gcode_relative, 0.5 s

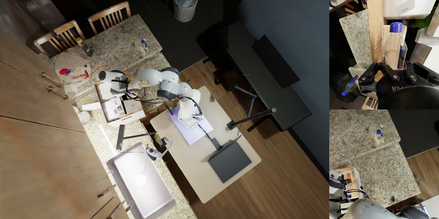R 492 327 234, 3 -31 -95, 16 94 -30, 55. Camera -165 346 1631, 19 -13 -97, -55 -83 0

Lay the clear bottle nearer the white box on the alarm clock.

G91 G1 X-0.4 Y0.2 Z-13.4 A0.0 B0.0 C0.0 S15.1
